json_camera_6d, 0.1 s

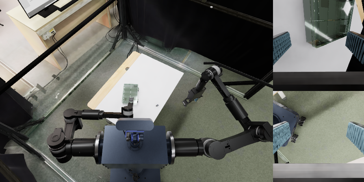R 394 91 1233, 1 50 86, 88 -41 22, 84. L -41 110 1408, 4 -24 97, 5 -97 -24, 84. Camera 1366, 0 -50 -87
{"right": {"position": [0.394, 0.091, 1.233], "rotation": [-0.466, -0.762, 0.449, 0.885, -0.408, 0.224], "gripper": 0.084}, "left": {"position": [-0.041, 0.110, 1.408], "rotation": [-0.998, -0.054, 0.026, 0.046, -0.969, -0.242], "gripper": 0.084}}

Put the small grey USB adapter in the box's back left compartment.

{"right": {"position": [0.376, 0.079, 1.266], "rotation": [-0.652, -0.647, 0.395, 0.758, -0.571, 0.315], "gripper": 0.084}, "left": {"position": [-0.041, 0.110, 1.408], "rotation": [-0.998, -0.054, 0.026, 0.046, -0.969, -0.242], "gripper": 0.084}}
